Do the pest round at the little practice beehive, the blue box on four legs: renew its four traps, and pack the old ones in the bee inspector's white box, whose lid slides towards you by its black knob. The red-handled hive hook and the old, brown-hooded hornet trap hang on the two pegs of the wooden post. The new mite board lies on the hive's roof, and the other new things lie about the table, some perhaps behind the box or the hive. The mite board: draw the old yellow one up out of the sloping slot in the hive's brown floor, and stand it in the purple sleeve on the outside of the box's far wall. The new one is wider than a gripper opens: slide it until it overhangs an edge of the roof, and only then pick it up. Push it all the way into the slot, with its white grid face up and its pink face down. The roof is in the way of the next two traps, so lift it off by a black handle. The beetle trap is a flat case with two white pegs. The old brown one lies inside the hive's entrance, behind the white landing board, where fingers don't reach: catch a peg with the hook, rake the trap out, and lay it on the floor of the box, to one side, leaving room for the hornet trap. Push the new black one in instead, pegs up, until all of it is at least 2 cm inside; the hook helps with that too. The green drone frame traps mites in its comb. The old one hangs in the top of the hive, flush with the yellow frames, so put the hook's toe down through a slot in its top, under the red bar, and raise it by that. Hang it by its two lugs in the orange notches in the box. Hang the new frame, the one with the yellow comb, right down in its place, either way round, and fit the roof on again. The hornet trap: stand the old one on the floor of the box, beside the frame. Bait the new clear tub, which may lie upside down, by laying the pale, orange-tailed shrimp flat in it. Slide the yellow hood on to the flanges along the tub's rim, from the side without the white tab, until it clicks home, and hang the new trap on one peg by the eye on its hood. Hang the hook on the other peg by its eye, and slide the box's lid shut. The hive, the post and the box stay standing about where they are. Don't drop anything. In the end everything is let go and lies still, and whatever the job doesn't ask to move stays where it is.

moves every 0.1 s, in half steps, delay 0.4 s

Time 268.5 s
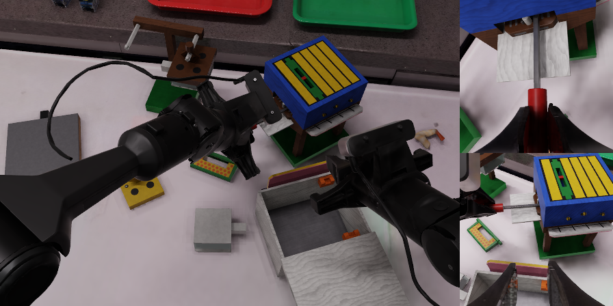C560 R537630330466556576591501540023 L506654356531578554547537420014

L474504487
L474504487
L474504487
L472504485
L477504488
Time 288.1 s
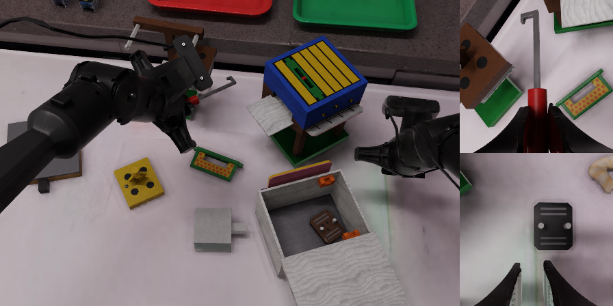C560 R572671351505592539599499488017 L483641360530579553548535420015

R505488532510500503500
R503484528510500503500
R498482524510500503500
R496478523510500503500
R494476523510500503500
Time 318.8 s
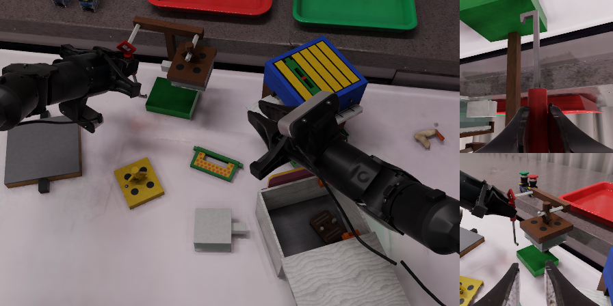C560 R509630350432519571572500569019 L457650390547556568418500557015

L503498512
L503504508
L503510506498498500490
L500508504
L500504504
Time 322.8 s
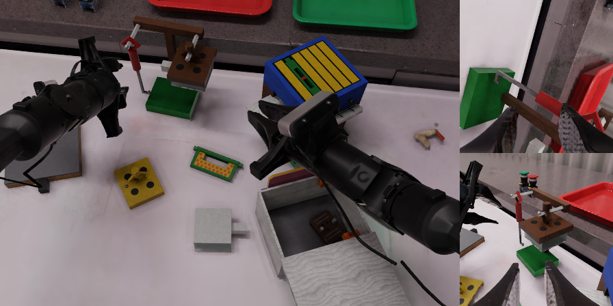C560 R509630350432519571572500569019 L453650381512561578488423562034

L487480509528520557500
L491480509528520557500
L493480511530520557500
L493480511530522557500
L493480513530522557500
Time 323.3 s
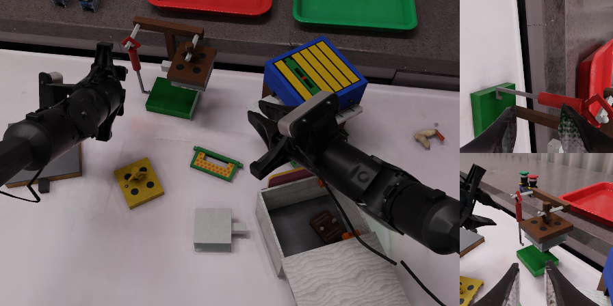C560 R509630350432519571572500569019 L453650381507555583520418553034

L495484513530522557500
L499486512530522557500
L499488512530524557500
L501488512532524557500
L501488512532524555500
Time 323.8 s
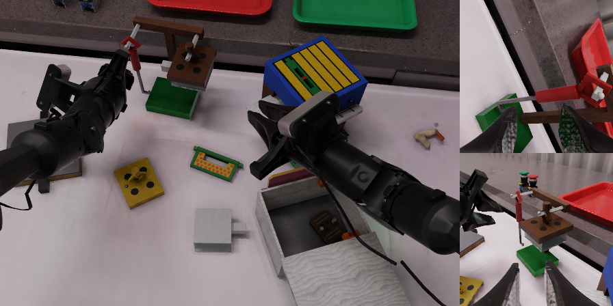C560 R509630350432519571572500569019 L454649381505548588551423539034

L503488512534524555500
L505486512534526555500
L505486514534526553500
L505486514534526553500
L505486514535526551500
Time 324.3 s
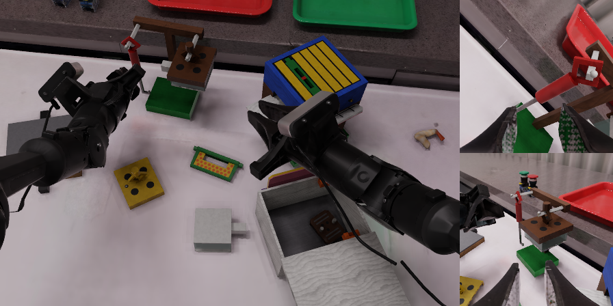C560 R509630350432519571572500569019 L454651381505540591576439522034

L503486512535526551500
L505486512537526548500
L507486511539526548500
L509486511539526546500
L509486509539528544500
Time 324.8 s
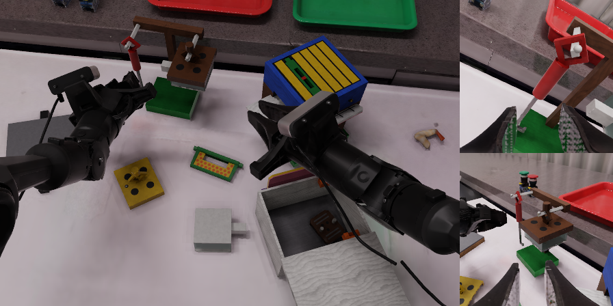C560 R509630350432519571572500569019 L455653382511532594593462502034

L511484509536524536500
L511482507533522531500
L510478503528516519500
L508472503525510511500
L508470501523508506500
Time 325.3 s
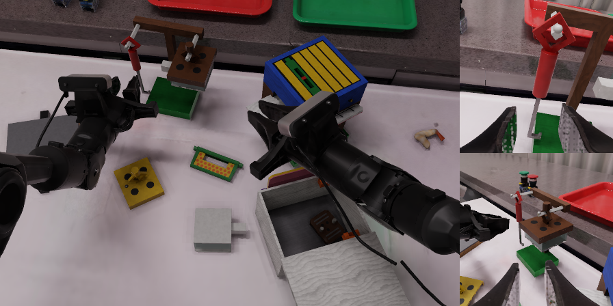C560 R509630350432519571572500569019 L456656384519524595598489483034

L508470501521506504500
L508470501520506502500
L508470501520506502500
L506472501518506502500
L504476500516504500500
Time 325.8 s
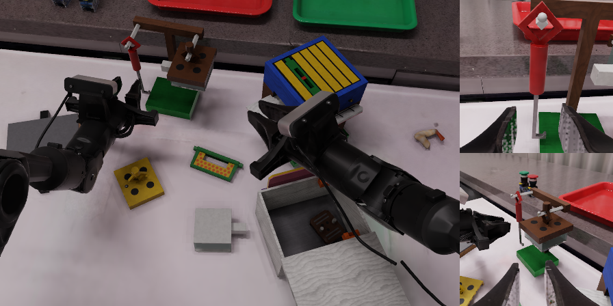C560 R509630350432519571572500569019 L456657385521522595598497479034

L502480500512502499500
L500486500508502497500
L500492500
hold
hold
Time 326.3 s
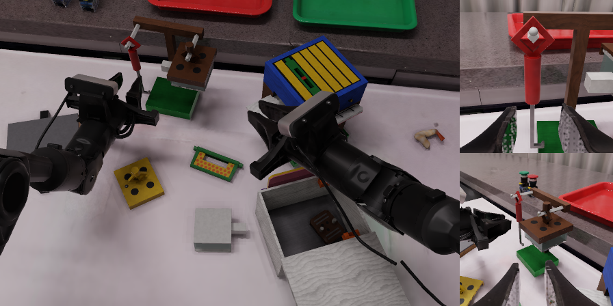C560 R509630350432519571572500569019 L457654385524515596597500476034

hold
hold
L502502518
L503502532500502500500
L503500532
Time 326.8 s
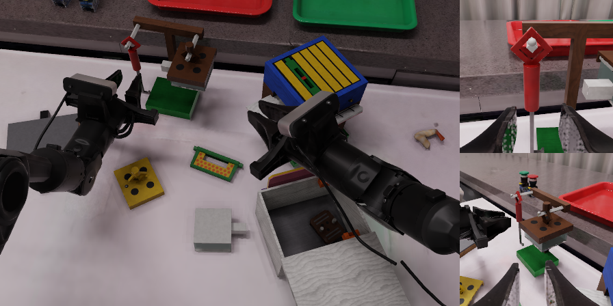C560 R509630350432519571572500569019 L457653385524513596597500475034

L503496532500504500500
L503496532
L503496532
L503496528
L502494520
L502492520
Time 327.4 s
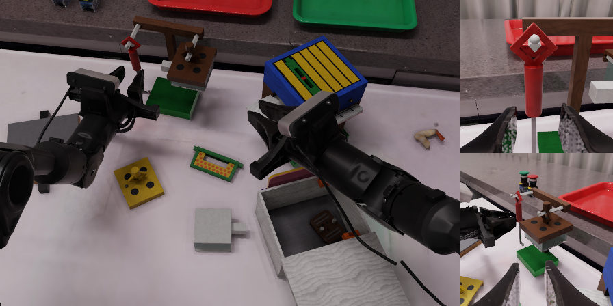C560 R509630350432519571572500569019 L458655390526514595596501473034

L504492522
L504492524502500500500
L506492519
L505490514
L505488510
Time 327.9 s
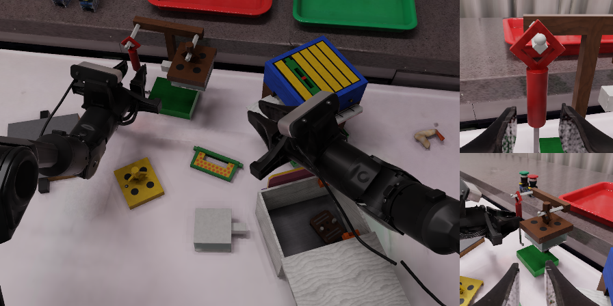C560 R509630350432519571572500569019 L458656393527514595596501473034

L503486508
L503486508
L505488508
L505488506
L502490504
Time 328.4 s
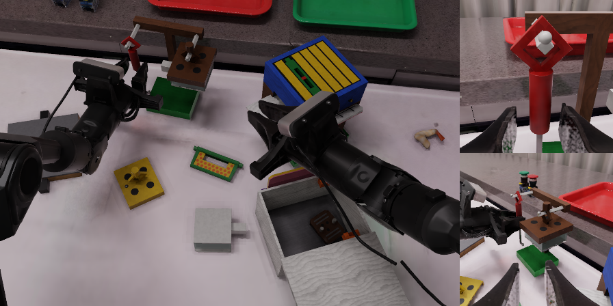C560 R509630350432519571572500569019 L458656395527514595596501473034

L500492502
L500492502
L500492502
L500494500
L500494500
L500496500
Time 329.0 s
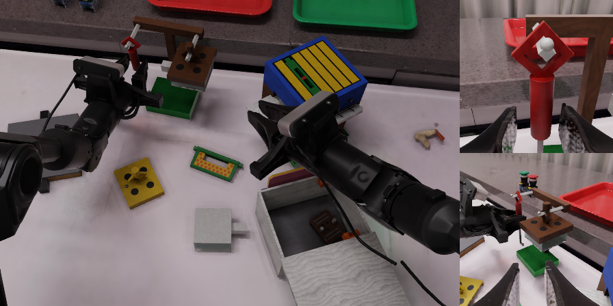C560 R509630350432519571572500569019 L458656396526514595596501473034

L500496500
L500496500
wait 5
L500498500500500500466
L500500500500500500466
L500500500500500500481
L500500500500500500486
L500500500500500500486
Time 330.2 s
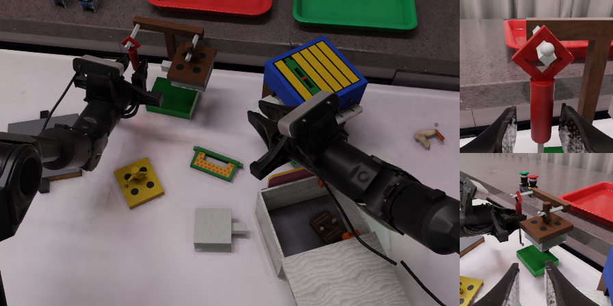C560 R509630350432519571572500569019 L458655396526514595596501473020

L500500500500500500486
L500494500
L500488500
L500484500
L500484500
L500488500
L502494500
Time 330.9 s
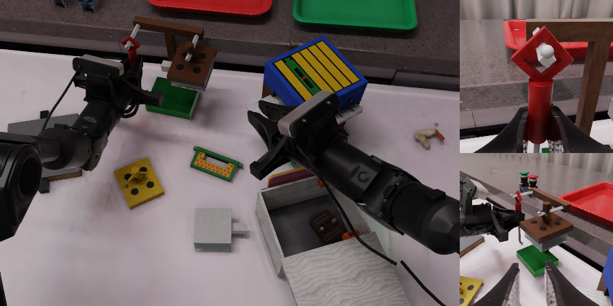C560 R509630350432519571572500569019 L458655396526514596596501473015

hold
hold
hold
R522502498498504500500 L502500498
R544506495498510500500 L502502496498498498490
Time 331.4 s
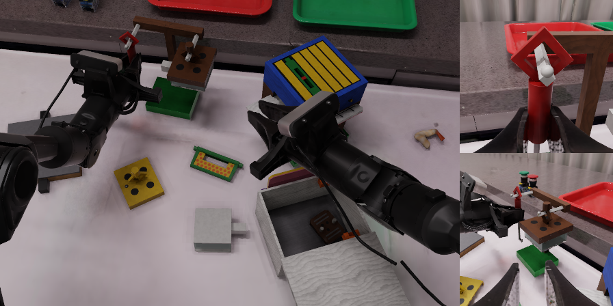C560 R509630350432519571572500569019 L458653396526514596596501474015

R570512495496516498500 L501502494
R588520493496518496500 L501504494498496496490
R592520495494520499500 L499506492498496496490
R594518494494520501500 L497508488498496496490
R594516492494520501500 L496508484
R594516492496520500500 L496508482
R563514491496514500500 L496506484
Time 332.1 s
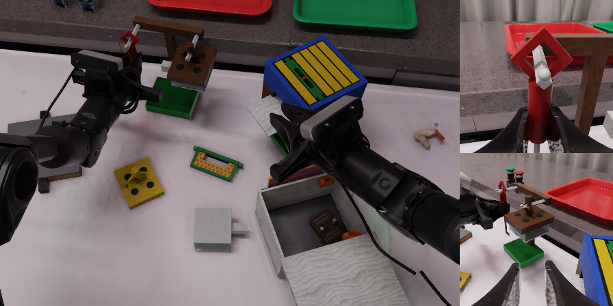C560 R521631349439521576578499562019 L458652396525514596597500474015

R563514491496512500500 L496506482
R571514491496514500500 L496506476
R583516489496516500500 L493508473
R579518490494516501500 L490510463500496498490
R571516491494514503500 L487512455
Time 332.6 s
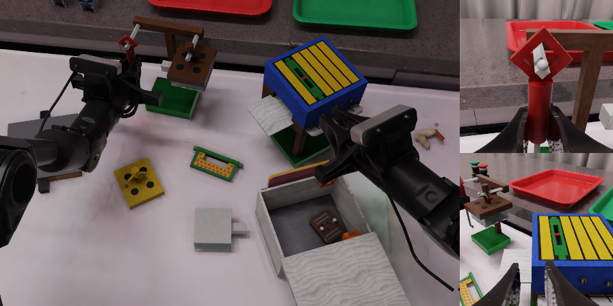C560 R537631348449523583585499552019 L458653393525515596597499475015

R546516493494510503500 L491504449498502500490
R521516494494504503500 L496496444498508500490
R506518495 L521476452498518502490
R504520496 L542462459498526500490
R504520498494502503500 L553458466498528500490
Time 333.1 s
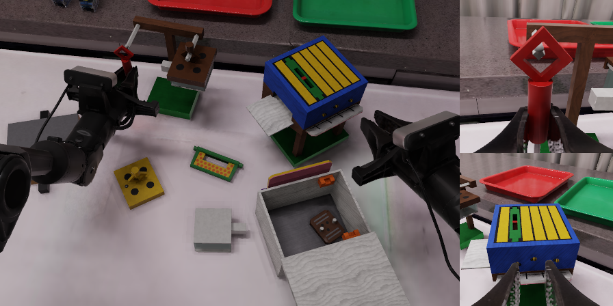C560 R552631347459523588590498543019 L457653386524515596597497476015

R504518498494502505500 L559464466496526500490
R504516500 L563470467494526501490
R502512500 L567470469492524501490
R502510502 L550484479494518501490
R502508502 L550484483494516501490
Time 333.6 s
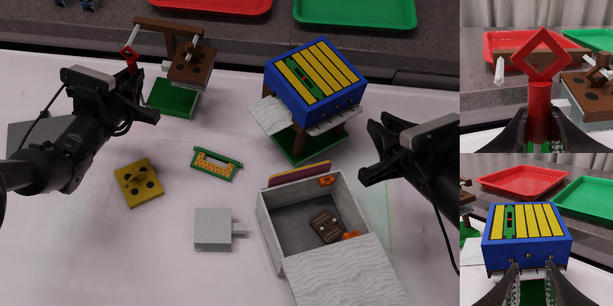C560 R553631346459524588590498543019 L464642379539513591592498461015

R500506502 L556480482494516501490
L568474481494520501490
L553482486496514500490
L553484490496514500490
L559484492494514501490
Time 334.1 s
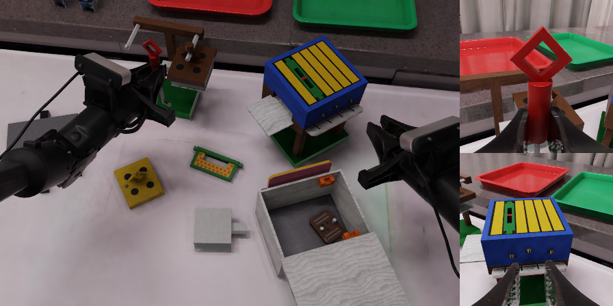C560 R553633346459525588591500542019 L476634373552514584585498448015

L571478491494518501490
L554486494494512501490
L554488498494512501490
L561486504494512501490
L573480505494516501490
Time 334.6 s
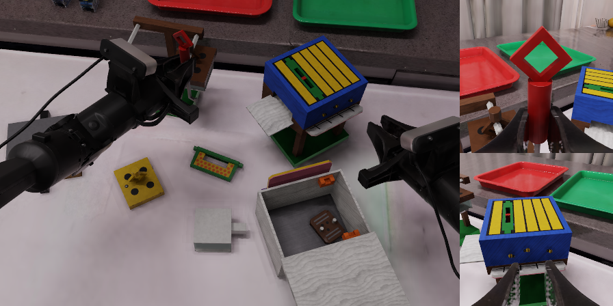C560 R553633346459525588591501542019 L489626370563514576577499437014

L557496506492510501490
L556504514490510501490
L561506522490510501490
L573500527490512501490
L555508523490508503490
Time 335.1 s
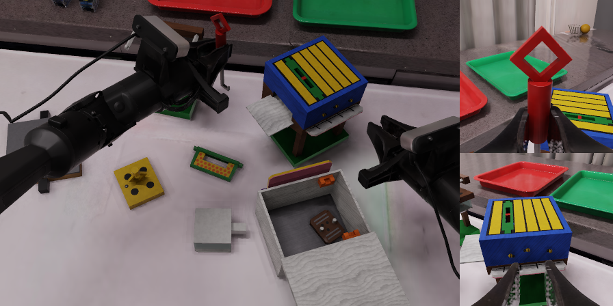C560 R553633346459525588591501542019 L503616368572511568569501427014

L553510531490506503490
L557508542490506503490
L563504550490506503490
L547510541490502503490
L537518542492498501490
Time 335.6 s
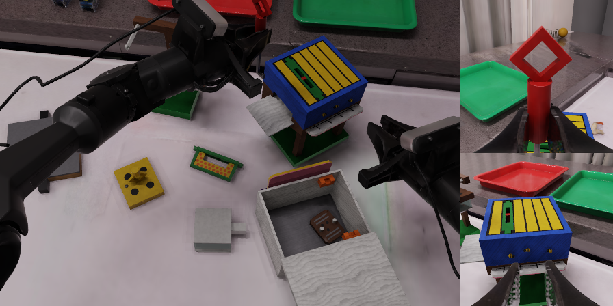C560 R553633346459525588591501542019 L516612370579511560560501420014

L531520547492496501490
L529520551494496501490
L516518539492492499490
L505526528494492499490
L498530520494490499490
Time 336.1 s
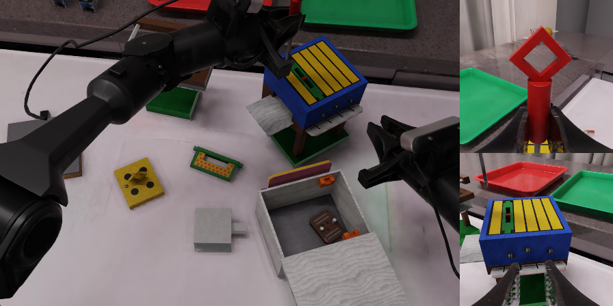C560 R553633346459525588591501542019 L527610376584512552553501415014

L496532521494490499490
L494532521494490497490
L494532519494490497490
L492528519494490499490
L492524519494488499490
